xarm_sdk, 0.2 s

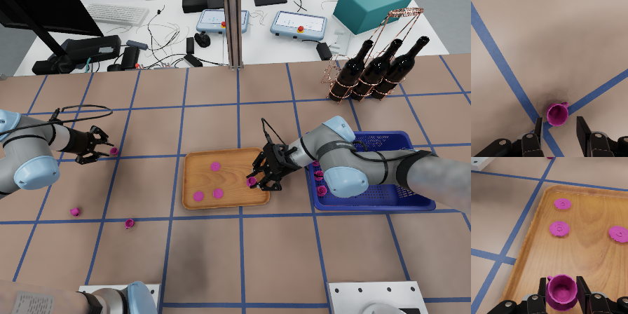R 420 -44 54, -20 70 -68, 96 27 -1, 35. L 567 498 50, 26 -13 -96, 85 -43 29, 39. Camera 225 -13 697, 41 3 -91, -2 -100 -5
right.set_servo_cartesian([419.8, -44.1, 54.2, -179.2, -47.1, 104.9])
right.set_gripper_position(339)
left.set_servo_cartesian([567.4, 497.8, 49.5, 163.0, 0.1, 63.0])
left.set_gripper_position(376)

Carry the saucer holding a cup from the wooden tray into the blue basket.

right.set_servo_cartesian([455.5, -138.3, 106.7, -179.9, -46.8, 100.0])
right.set_gripper_position(244)
left.set_servo_cartesian([567.5, 497.5, 49.6, 163.0, 0.1, 63.0])
left.set_gripper_position(375)
